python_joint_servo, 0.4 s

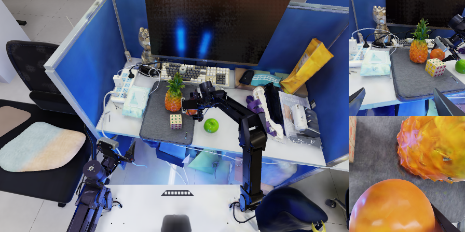R joints 20 121 95 -33 -18 -78, 477 -81 60, 32 45 -84, 91 11 40, 75. L joints -11 1 3 -4 13 -4, 232 224 164, 92 -39 -7, -38 -92 10, 88. Camera -116 19 902, 54 -1 -84, 0 -100 1
right.servo_j([0.341, 2.116, 1.662, -0.584, -0.311, -1.367])
right.gripper.move(0.075)
left.servo_j([-0.188, 0.025, 0.058, -0.067, 0.223, -0.062])
left.gripper.move(0.088)

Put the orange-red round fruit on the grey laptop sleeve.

right.servo_j([0.341, 2.119, 1.659, -0.572, -0.328, -1.371])
right.gripper.move(0.035)
